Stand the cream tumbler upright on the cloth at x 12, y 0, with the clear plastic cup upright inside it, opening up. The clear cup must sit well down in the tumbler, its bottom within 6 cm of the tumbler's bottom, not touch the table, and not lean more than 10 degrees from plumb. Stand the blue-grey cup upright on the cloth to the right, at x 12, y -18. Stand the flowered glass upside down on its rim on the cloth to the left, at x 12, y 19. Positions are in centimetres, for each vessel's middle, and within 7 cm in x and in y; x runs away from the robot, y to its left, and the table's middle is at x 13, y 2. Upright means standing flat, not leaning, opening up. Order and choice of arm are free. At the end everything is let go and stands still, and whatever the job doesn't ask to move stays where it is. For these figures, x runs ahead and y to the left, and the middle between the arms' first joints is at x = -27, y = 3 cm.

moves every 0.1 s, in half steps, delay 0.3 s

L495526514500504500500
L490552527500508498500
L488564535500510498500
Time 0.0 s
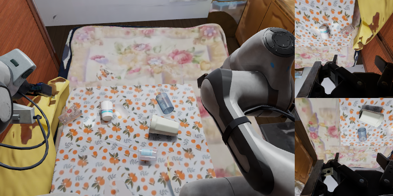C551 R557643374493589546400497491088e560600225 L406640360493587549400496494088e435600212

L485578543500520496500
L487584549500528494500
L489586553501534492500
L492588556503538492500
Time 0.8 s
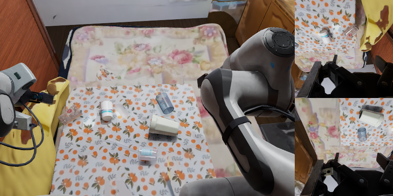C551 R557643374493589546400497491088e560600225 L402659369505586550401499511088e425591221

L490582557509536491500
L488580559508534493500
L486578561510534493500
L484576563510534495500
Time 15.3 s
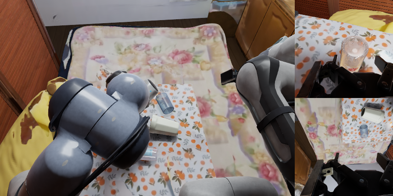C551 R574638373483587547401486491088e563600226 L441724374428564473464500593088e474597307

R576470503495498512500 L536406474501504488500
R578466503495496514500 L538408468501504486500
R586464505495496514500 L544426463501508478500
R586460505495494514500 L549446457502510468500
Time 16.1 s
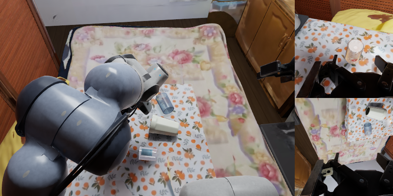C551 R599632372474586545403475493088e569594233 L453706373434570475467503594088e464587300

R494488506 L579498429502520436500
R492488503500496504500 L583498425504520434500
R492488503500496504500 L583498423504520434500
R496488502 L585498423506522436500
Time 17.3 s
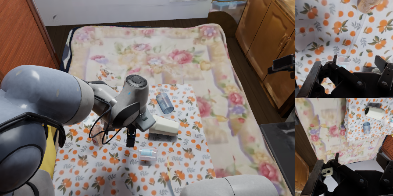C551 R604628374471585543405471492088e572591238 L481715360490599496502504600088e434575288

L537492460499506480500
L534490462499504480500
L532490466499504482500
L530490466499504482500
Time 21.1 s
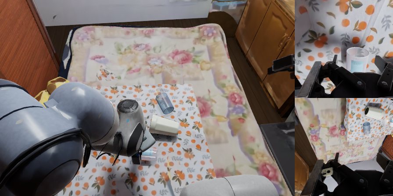C551 R604628374470585543405471492088e572591238 L492732351510600498510501599088e449578289

L499522516
L499518514
L499520514
L499520514
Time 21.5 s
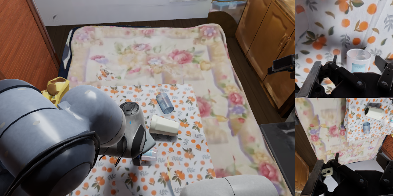C551 R604628373470585544405471492088e572591238 L492735351509600498510501599088e454579290

L499516514
L497512514
L499508514
L499504514
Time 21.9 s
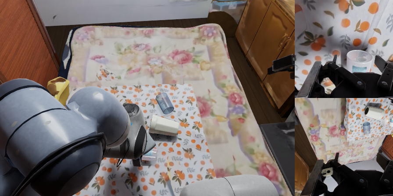C551 R604628373470585544405471492088e572591238 L492737351509600498510501599088e456580291

L499502512
L499502512
L499502510
L499504508
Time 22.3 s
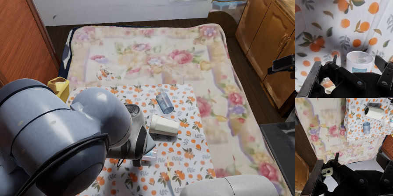C551 R604628373470585544405471492088e572591238 L492738351509600498510501599088e458581292

L500502504
hold
hold
L500498498500500500460
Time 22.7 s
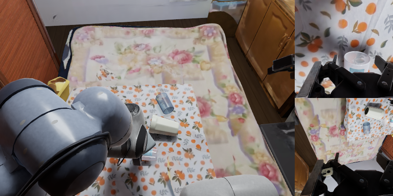C551 R604628374470585544405471492088e572591238 L491738352509600499510500599088e458581292

L500498498500500500460
L500498498500500500460
L500498498500500500460
L500496498500500500460
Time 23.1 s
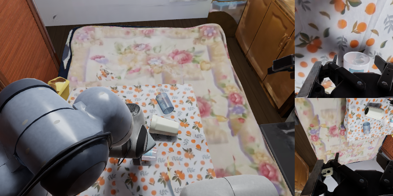C551 R604628374470585544405471492088e572591238 L491738352508600499510500599079e458582292

L500496498500500500460
L500478498500500500460
L500462498
L500442498
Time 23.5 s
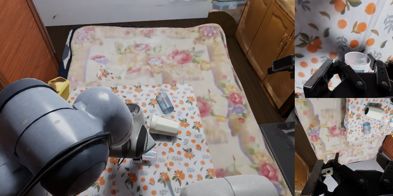C551 R604628374470585544405471492088e572591238 L491738352508600499510500599057e458581292

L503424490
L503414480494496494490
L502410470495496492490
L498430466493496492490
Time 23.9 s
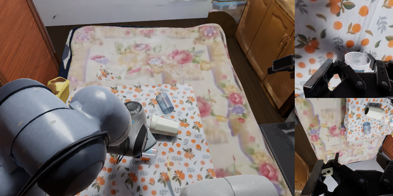C551 R604628374470585544405471492088e572591238 L491735355505600501512498599057e456580291

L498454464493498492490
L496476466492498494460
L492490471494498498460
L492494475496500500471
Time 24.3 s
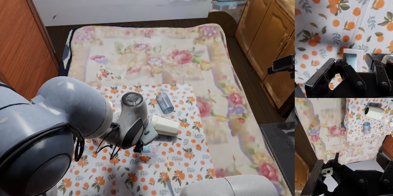C551 R604628374470585544405471492088e572591238 L492725356507600501511498599048e444577289

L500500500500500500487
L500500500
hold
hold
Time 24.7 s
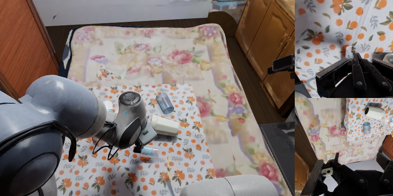C551 R604628374470585544405471492088e572591238 L492724355508600500510499599003e441576289

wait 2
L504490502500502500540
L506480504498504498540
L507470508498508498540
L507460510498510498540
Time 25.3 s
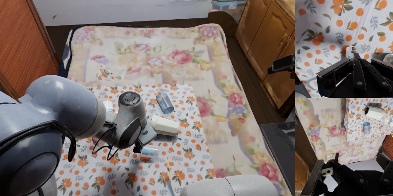C551 R604628374470585544405471492088e572591238 L492724355508600500510499599001e440576289

L507456510498510500540
L505454512496510500540
L501464510496506500537
L497474510498502500525
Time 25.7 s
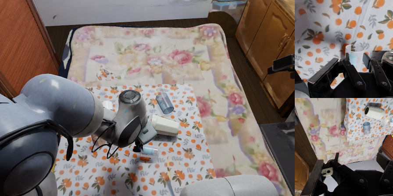C551 R604628374470585544405471492088e572591238 L493722355508600500513499599045e439575288

L493484510500502502512
L492490507
L492492505
L492492505
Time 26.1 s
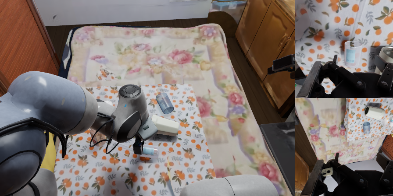C551 R604628374470585544405471492088e572591238 L494718356510600499516500599088e435575288

L496490506
L500492504
L502494502
L504498498
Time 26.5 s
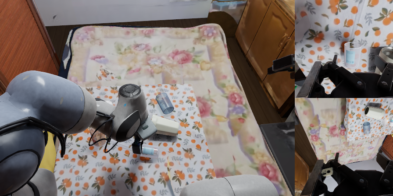C551 R604628374470585544405471492088e572591238 L493717356509600498517500599088e434575288

hold
hold
hold
hold
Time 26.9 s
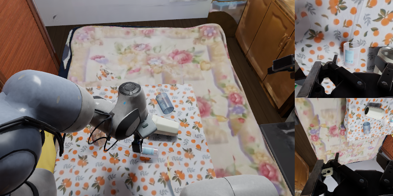C551 R604628374470585544405471492088e572591238 L493716357509600498516500599088e433575287

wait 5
L498530502
L500558502
L500576500
L500588504
L500584506504502504500
L501572508506502504500
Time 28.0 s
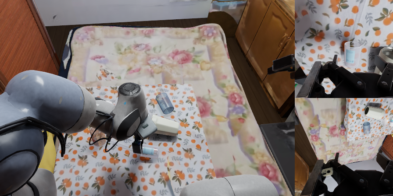C551 R604628374470585544405471492088e572591238 L493718356510599497515502599088e436575288

L501560514506502504500
L503550518506502502500
L501538522
L499536522
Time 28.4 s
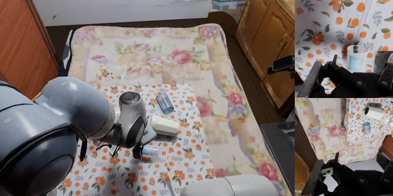C551 R604628374470585544405471492088e572591238 L493728354509599496515503599088e447577290

L497534520
L497534518
L497534518
L497534518
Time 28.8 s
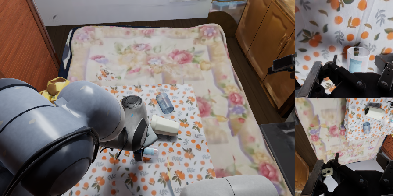C551 R604628374471585544405471492088e572591238 L494732354509600496515502599088e453579291

L497536518
L497530518
L497526518
L495520518
